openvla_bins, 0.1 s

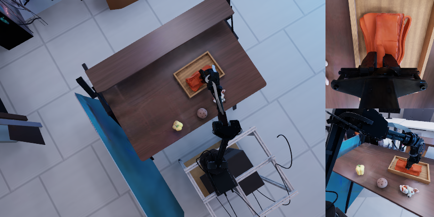R 210 -154 1153, -11 -1 99, -57 -81 -7, 9. Camera 1171, 0 -12 -99

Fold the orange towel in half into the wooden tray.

129 130 130 126 130 129 0
